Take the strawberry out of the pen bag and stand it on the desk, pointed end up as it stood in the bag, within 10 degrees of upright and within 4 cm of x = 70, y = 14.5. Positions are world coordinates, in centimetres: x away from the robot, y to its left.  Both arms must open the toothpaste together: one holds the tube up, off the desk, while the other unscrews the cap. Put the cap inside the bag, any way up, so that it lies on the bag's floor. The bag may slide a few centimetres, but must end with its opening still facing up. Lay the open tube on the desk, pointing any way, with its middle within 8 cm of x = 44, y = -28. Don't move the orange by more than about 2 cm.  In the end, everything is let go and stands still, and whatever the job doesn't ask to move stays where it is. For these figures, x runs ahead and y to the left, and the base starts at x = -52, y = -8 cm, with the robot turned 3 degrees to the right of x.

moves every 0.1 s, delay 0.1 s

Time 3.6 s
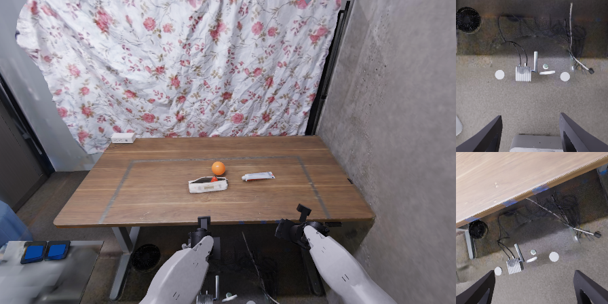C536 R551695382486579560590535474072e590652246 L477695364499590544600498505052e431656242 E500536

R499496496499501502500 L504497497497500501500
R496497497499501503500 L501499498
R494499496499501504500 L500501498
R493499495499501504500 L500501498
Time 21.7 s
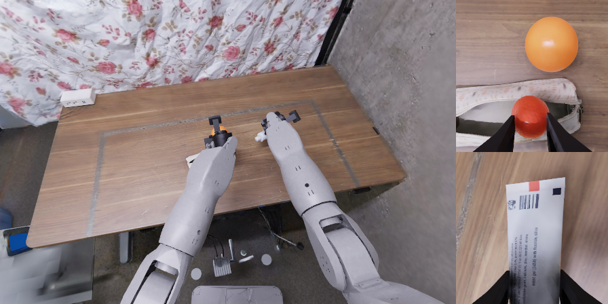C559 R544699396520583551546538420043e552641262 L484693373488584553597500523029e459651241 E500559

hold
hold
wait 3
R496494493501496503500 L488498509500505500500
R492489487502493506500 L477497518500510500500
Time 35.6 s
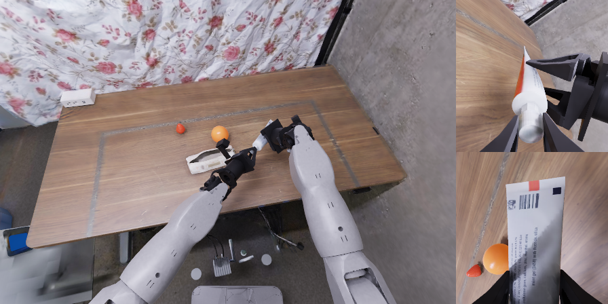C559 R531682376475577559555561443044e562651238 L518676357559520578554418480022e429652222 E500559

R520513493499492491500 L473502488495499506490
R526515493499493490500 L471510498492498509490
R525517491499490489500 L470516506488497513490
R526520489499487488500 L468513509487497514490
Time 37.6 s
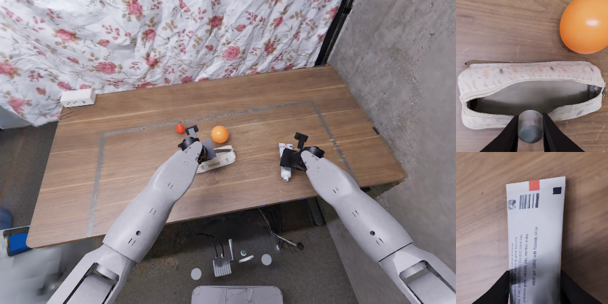C559 R556710365489587547596523481044e598644239 L472697364507588546594478527022e424647240 E500559

L502506501494499505490
Re508494505 L502504501496500503490
Re508494505 L502501501e507500503
R502498502 L501499500
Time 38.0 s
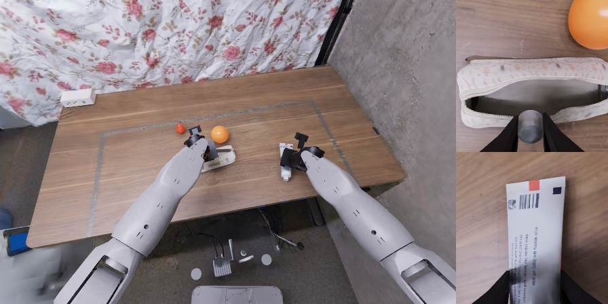C559 R555710364489588547596523481044e599644239 L473700364502591541595485529022e428647243 E500559

R502497503
hold
R498500498
hold
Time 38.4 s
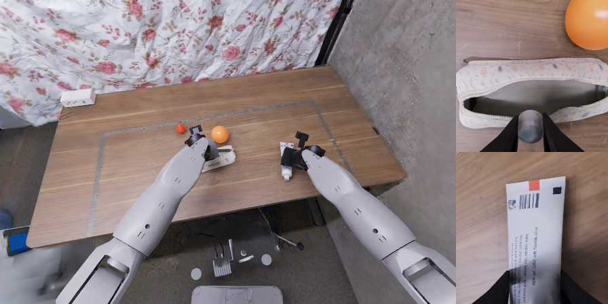C559 R556709365489587548596522481044e600643240 L473700364502591541595485528022e428647243 E500559

hold
hold
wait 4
R500503500 L499507504500498500490
R500505500 L499513507500497500490
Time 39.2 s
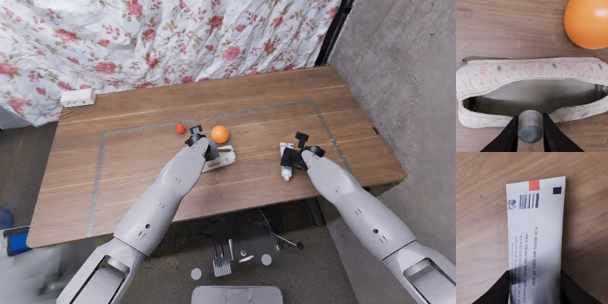C559 R556710365489587548596522481044e600643240 L473700364502591541595485529022e429647243 E500559

R500505500 L499512506
R500505500 L500508506
R499505501 L500507507
R499505501 L499509506500499500490
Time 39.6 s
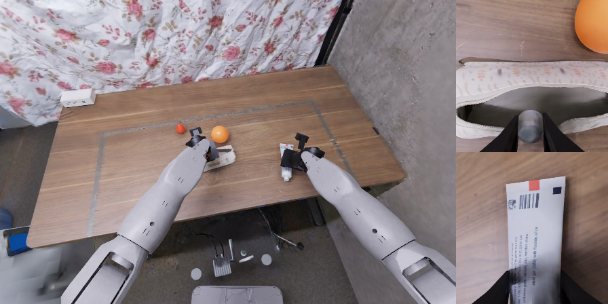C559 R556712365489587547595522480044e600643240 L473705366501592540594485531022e430647245 E500559

R499503500e503496504 L499505504
Re504496504 L500503504
L501504504
R503498502 L500506505
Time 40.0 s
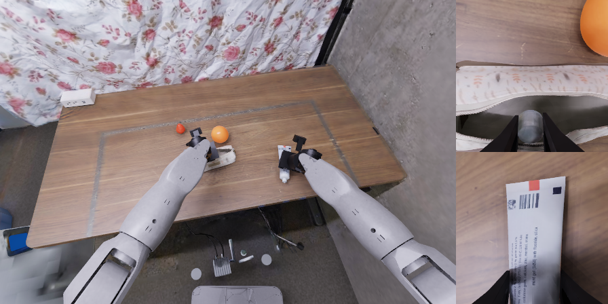C559 R555714364489588547596523481044e601643241 L472708367501592540594486532022e431647246 E500559

R502498502 L500507504
R501498501 L501504502
hold
hold
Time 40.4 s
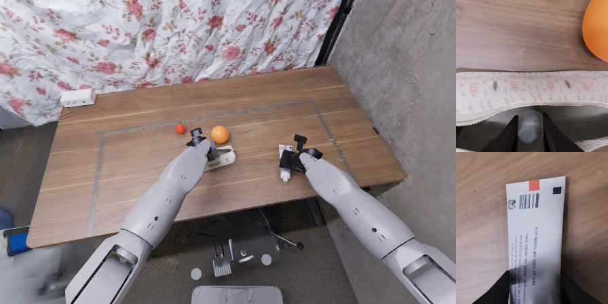C559 R555713365489587547595523481044e601643241 L472709369500592540594486532022e432646247 E500559

hold
hold
R500499500500500500523 L500500500500499500514
R500499500500500500523 L500499500500499500510
R500500500500500500516 L500499500500500500509
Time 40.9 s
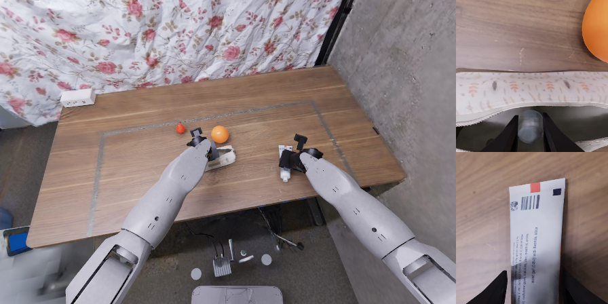C559 R556713365489587547595523481056e601642241 L473709369500591541594485532026e432646247 E500559

hold
L498499500
hold
hold
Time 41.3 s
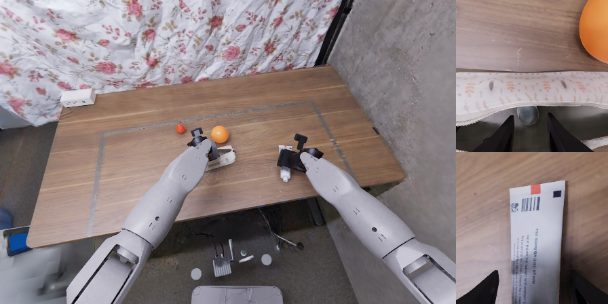C559 R556713365489587548595523481065e601642241 L473709369501591541593485532030e432646247 E500559

R501490495 L500491497
R502480490 L500482493
R502468487502500500500 L501472491504500501500
R505467485502500499500 L500467492508499503500
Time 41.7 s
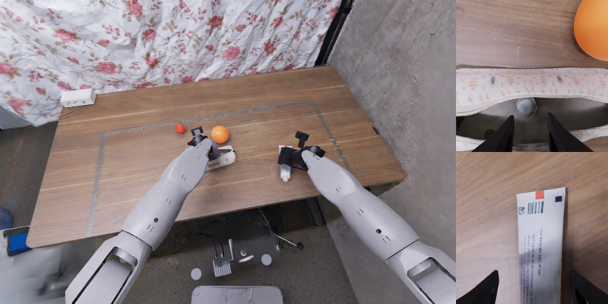C559 R556706365489586549595523481065e603642239 L474705368500591541594485532030e431647246 E500559

R504464484504501499500 L498466492512498504500
R502461486506501499500 L498466493513498505500
R500476491504500499500 L498480494508499503500e501505483
R500493494 L502495495
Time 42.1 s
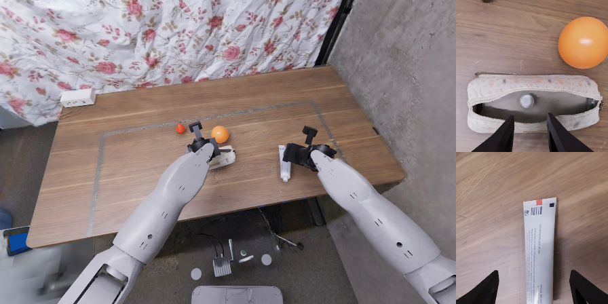C559 R557692361491583555596523481065e608642233 L472692366494583555594486532030e428648239 E500559

R502503497 L502501497
R501502497
R500502497 L502498500
R500502497 L501498500
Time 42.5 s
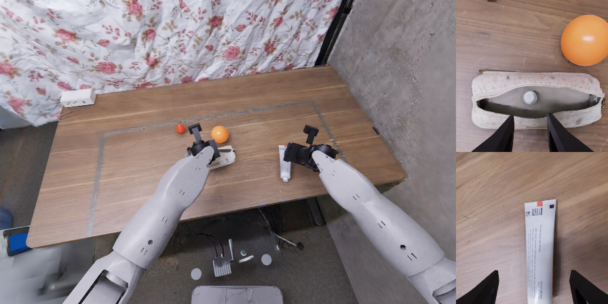C559 R557690360492583556596522481065e609641232 L472693364493583555594486532030e429649237 E500559

R500501498 L501498501
hold
hold
hold
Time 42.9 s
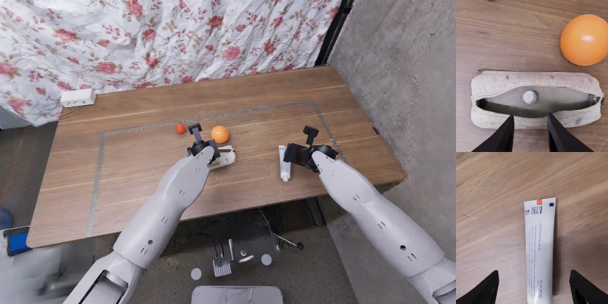C559 R557691360492583556596522481065e609641232 L472693364494583555594486532030e429649237 E500559

hold
hold
hold
hold
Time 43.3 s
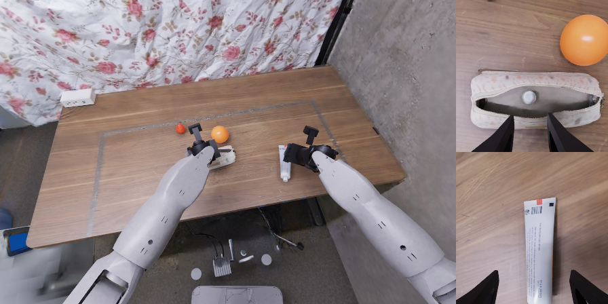C559 R557691360492583555596522481065e609641232 L472692364494583555594486532030e429649237 E500559

hold
hold
hold
hold
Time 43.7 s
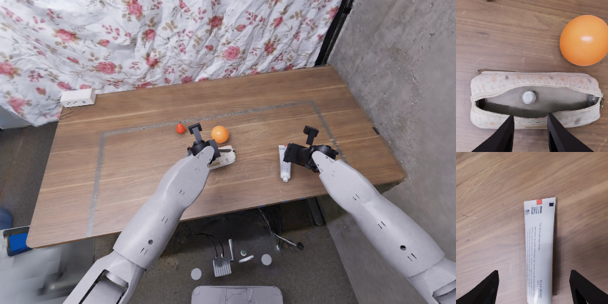C559 R557691360492583555596522481065e609641232 L472692364494583555594486532030e429649237 E500559

hold
hold
hold
hold
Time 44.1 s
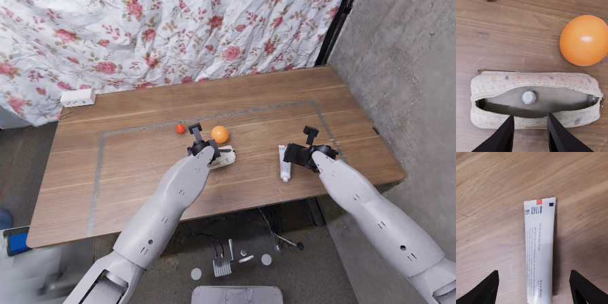C559 R557691360492583555596522481065e609641232 L472692365494583555594486532030e429649237 E500559

done
